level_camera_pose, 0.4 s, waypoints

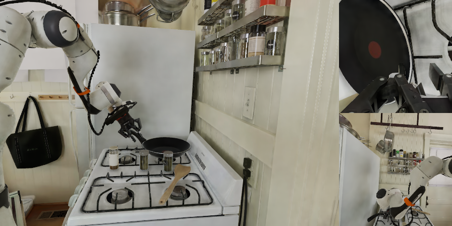R -165 332 1033, 57 82 -5, -82 57 7, 40. Camera 438, 1 18 98, 100 -3 0
R459583508557582495418557507040

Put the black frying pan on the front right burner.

R460584512563578493423563507040
